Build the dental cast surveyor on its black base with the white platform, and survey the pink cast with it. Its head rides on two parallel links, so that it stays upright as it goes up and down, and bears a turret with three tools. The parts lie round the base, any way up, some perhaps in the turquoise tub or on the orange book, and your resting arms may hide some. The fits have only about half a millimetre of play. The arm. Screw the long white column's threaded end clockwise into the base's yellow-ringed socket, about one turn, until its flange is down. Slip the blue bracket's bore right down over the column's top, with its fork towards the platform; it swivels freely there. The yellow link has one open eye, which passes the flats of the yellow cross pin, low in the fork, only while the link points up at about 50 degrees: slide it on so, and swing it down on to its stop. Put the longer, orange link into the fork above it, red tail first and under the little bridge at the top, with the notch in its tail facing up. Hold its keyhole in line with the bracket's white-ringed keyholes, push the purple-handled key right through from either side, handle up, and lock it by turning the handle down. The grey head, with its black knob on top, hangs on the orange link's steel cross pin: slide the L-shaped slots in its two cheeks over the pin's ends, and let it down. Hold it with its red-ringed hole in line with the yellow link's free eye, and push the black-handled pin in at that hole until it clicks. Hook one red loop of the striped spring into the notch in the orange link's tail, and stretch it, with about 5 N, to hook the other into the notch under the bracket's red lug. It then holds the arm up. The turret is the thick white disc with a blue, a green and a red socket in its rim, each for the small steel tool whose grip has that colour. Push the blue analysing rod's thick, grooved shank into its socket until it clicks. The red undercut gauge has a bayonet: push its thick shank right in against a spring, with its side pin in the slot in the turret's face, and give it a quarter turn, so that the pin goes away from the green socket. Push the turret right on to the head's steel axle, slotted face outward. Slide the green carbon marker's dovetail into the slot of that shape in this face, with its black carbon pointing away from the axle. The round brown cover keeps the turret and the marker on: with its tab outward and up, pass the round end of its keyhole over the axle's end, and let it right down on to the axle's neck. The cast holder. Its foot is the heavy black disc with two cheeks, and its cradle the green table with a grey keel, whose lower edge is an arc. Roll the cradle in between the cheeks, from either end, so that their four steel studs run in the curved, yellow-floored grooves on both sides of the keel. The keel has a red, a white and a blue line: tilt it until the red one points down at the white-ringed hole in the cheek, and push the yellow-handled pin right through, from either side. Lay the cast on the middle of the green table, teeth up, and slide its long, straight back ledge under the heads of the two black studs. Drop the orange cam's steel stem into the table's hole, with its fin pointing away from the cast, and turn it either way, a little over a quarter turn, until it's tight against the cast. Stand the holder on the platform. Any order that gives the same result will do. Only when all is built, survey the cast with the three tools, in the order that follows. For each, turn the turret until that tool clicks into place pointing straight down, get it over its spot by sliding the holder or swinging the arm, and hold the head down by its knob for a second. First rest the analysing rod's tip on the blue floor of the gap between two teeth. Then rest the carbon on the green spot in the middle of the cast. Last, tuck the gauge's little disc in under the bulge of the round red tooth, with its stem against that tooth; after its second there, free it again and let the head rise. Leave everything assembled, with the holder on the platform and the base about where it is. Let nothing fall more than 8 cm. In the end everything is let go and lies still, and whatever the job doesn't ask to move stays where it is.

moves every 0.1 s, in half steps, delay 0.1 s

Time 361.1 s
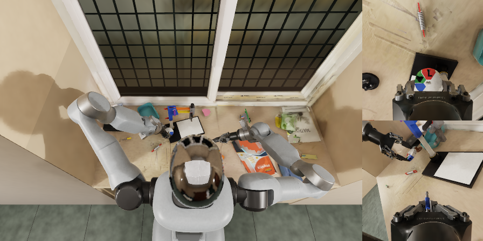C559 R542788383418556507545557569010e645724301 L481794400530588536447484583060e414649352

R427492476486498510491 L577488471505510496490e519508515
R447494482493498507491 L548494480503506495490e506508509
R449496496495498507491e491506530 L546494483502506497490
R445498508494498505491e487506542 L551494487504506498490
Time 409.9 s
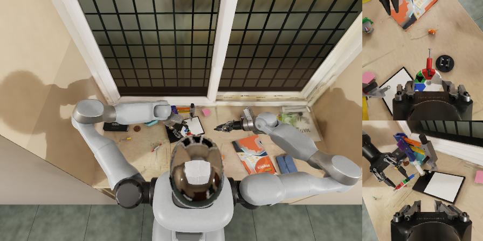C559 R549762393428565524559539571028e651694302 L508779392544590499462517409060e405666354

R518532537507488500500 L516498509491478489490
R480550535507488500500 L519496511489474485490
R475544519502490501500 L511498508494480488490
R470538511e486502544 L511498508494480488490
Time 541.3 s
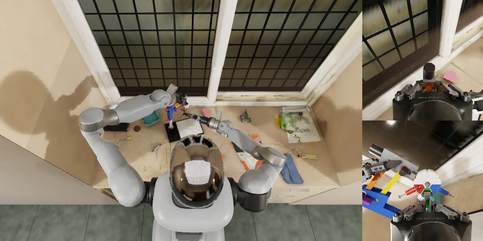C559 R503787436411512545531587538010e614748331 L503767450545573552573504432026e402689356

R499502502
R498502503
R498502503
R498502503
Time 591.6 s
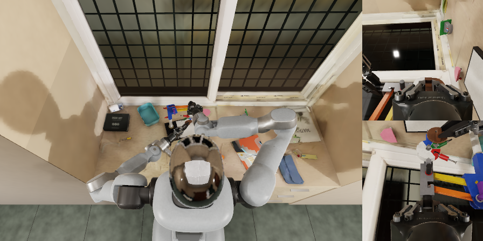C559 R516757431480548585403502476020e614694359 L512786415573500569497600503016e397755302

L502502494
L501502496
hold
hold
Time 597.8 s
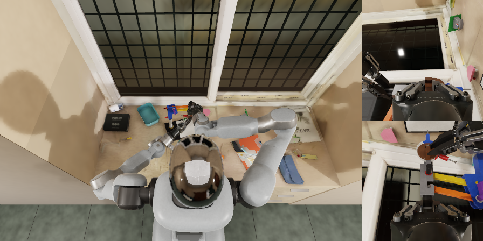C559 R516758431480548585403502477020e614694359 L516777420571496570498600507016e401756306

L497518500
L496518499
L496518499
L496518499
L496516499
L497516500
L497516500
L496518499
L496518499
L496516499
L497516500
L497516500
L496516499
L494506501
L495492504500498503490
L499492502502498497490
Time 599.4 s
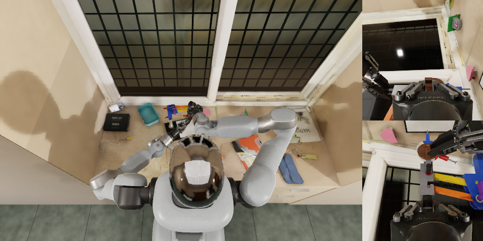C559 R516758431480548585403502477020e614694359 L516778420571497570497600507016e400756306

L503496500504500491490
L497500500499500504490
L490500500495498521490
L496496499498498510490
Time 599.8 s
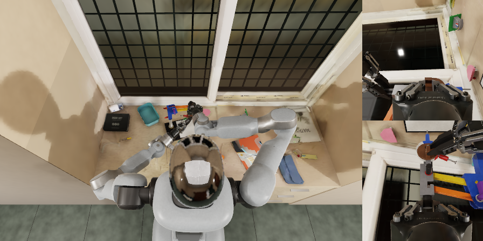C559 R516757431480548585403501476020e614694359 L516777420571498570496600507016e401756306

L506494499503500492490
R504502501 L500502503503500492490
L495504504
L495502504
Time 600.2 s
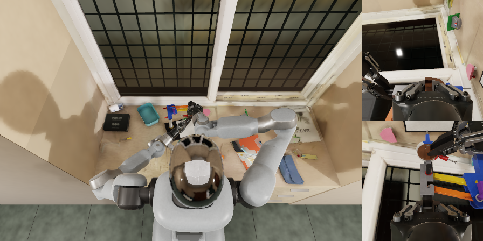C559 R516757431480548585403501476020e614694359 L516777420571498570496600507016e400756306

L497502505
L497506505
L498508503
L499508502502500494490
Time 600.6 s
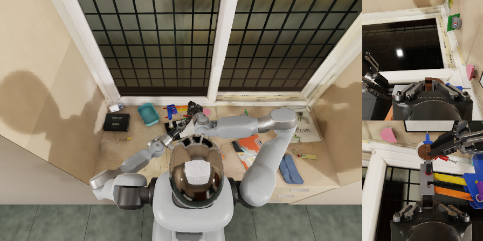C559 R516757431480548585403501476020e614694359 L516777420571497570497600508016e400756306

L500508503502500490490
L497510500497498505490
L494510498492498521490
L498504496498500506490
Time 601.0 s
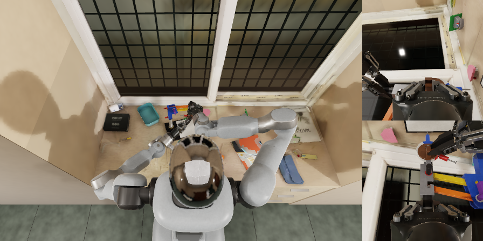C559 R516757431480548585403502476020e614694359 L516778420571497570497600507016e401757306

L504500498507500483490
L500512497500498497490
L493514495493498520490
L497508498497500508490
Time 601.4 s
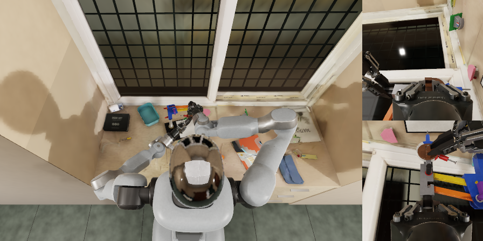C559 R516757431480548585403502476020e614694359 L516778420571497571496600508016e401757305

L502504501505502486490
L500516503500500493490e519518491
L495522504495498507490e503506492
L495520504495498507490
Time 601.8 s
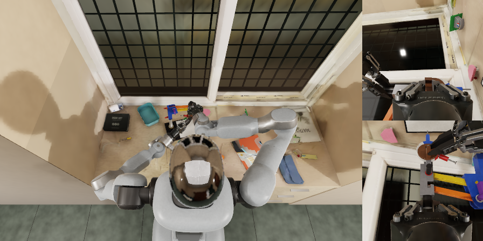C559 R516758431480548585403502476020e614694359 L516778420571494570499600509016e402757305

L493520503
L493520503
L493520503
L493520503
L493520503
L493520503
L493520503
L493520503
L493520503
L493520503
L493520503
L493520503
L493520503
L493520503
L497512500499500502490
L500506500500500500490
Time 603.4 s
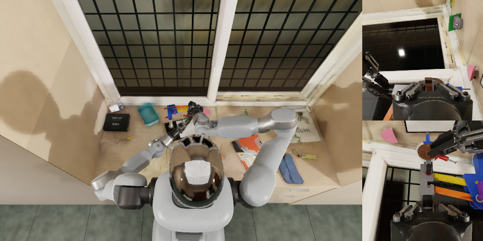C559 R516758431480548585403502477020e614694359 L516778420571495570498600509016e402758305

L500502500
L500498500
L499498502
hold
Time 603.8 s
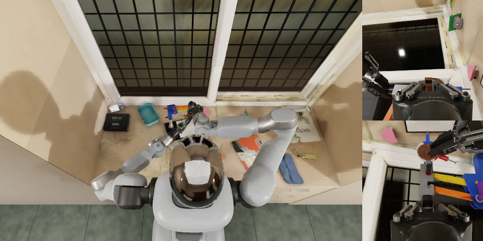C559 R516757431480548585403502476020e614694359 L516778420571495570498600509016e402758305

L499500504
L498500506
L498500506
L497500508
L497500508
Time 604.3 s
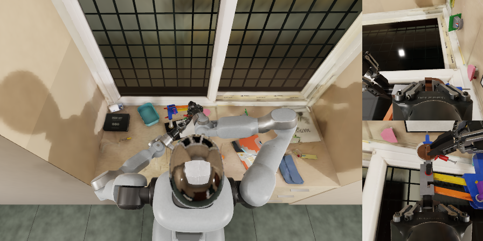C559 R516757431480548585403502476020e614694359 L516778420572495570498600508016e402757305

L497500508
L497500508
L497500508
L497500508
L495500507
L495500507
L497500508
L497500508
L495500507
L495500507
L495500507
L495500507
L495500507
L495500507
L497500505
L498500503
L497498500
L498496499
L498496499
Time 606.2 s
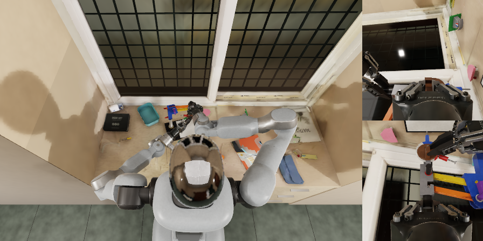C559 R516757431480548585403502476020e614694359 L516777420572496570498600508015e402757305

L496496499
L497498500
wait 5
L497500500
L496500499
L497502500
hold
L500504500
L500504500
L500504500
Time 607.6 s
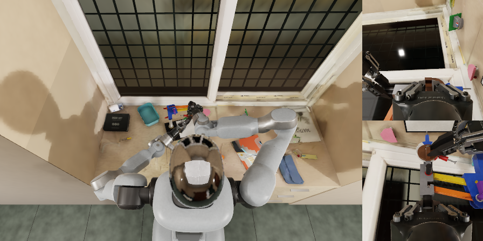C559 R516757431480548585403502476020e614694359 L516777420571495570498600508015e401757305

L497506500
L500506500
L503506502
L500506500
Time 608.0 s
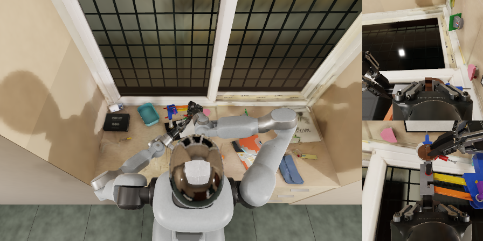C559 R516757431480548585403501476020e614694359 L516777420571495570498600509015e401757305

L496506499
L500506500
L504506501
L502506501
L500506500
L500506500
L500506500
L500506500
L500506500
L500506500
L500506500
L500506500
L500506500
L500506500
L500506500
L500506500
L500506500
L500506500
L500502500
L500500500
L502498501
L502496501
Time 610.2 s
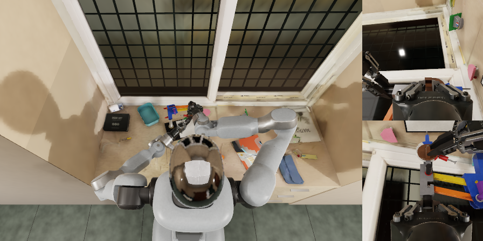C559 R516757431480548585403502476020e614694359 L516777420571495570498600509016e402758305

L499498502
L498500503
L499498504
L501496506
L498498506
L497500505
L498498506
L499496504
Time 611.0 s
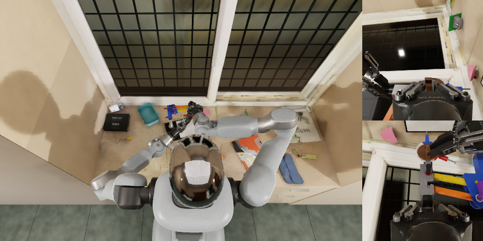C559 R516757431480548585403502476020e614694359 L516777421571495570498600508016e402757305

L498498506
L498498506
L498498506
L498498506
L498498506
L498498506
L498498506
L498498506
L498498506
L498498506
L498498506
L498498506
L498498506
L498498506
L498498506
L499498502
L500498500
L500498500
L501498498
L500498497
L501498496
hold
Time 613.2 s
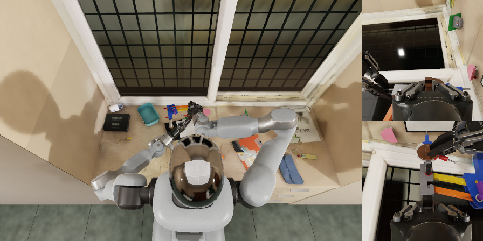C559 R516757431480548585403502476020e614694359 L516777421571496570498600508016e402757305

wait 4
L501500496
L501502498
hold
L501502498
L498504499
L503504500
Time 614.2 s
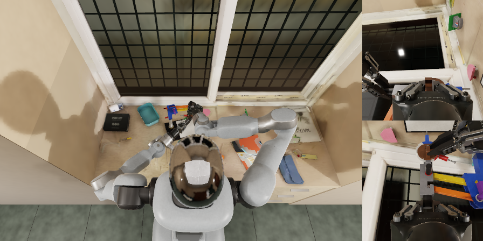C559 R516757431480548585403502476020e614694359 L516777420571496570498600508016e402757305

L506504499
L503504500
L500502497
L501502498
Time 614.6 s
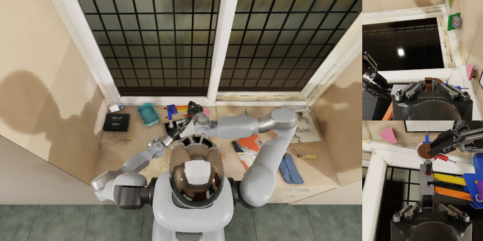C559 R516757431480548585403502476020e614694359 L516778420571496570498600508016e402758305

L506502499
L503502500
L503502500
hold
hold
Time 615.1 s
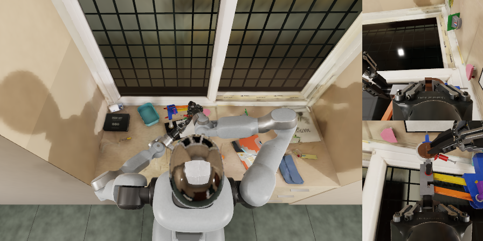C559 R516757431480548585403502476020e614694359 L516779420571496570498600508016e402758305

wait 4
L501502498
L500504500
L502506501
L502506501
L500504500
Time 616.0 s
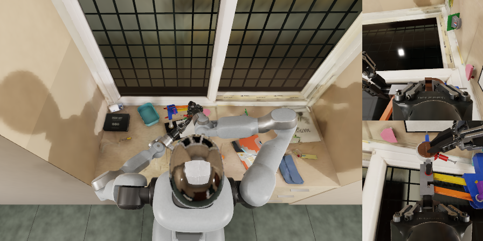C559 R516757431480548585403502476020e614694359 L516779420571495570498600509016e402758305

L500506500
L500504500
L500504500
hold
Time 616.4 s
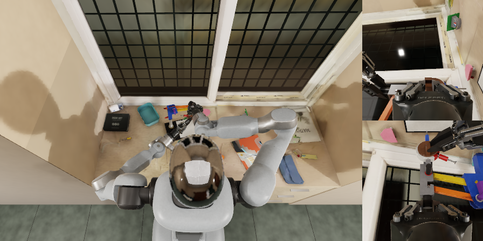C559 R516757431480548585403502476020e614694359 L516780420571495570498600509016e403758305

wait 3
L500502500500500500514
L500502500500500500509
L500502500500500500507
hold
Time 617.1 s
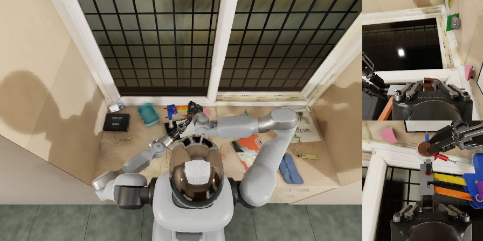C559 R516757431480548585403502476020e614694359 L516780420571495570498600509023e403758305

hold
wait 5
R500500500500500500514
R500500500500500500509
R500498500500502500506
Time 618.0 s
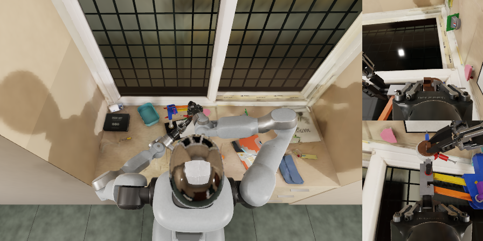C559 R516758431480548585403501476025e614694359 L516781420571495570498600509023e403758305

R500496503
R502496504
R504498505
R504498505
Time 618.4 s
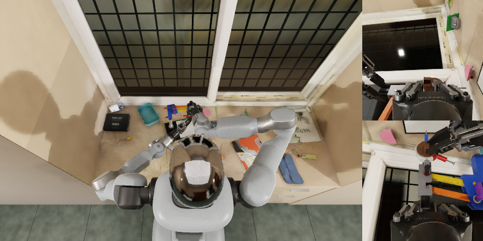C559 R515758430480549585403501476028e614695360 L516780420571495570498600509023e403758305

R505496503
R504496505
R504496505
R504496505
R504496505
R504496505
R505496503
R503498502
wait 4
R507484476 L481502482
R513470450 L462504464
R505476457 L471508472
R509482460 L472490471499502504500
R517482451 L461474461504504508500
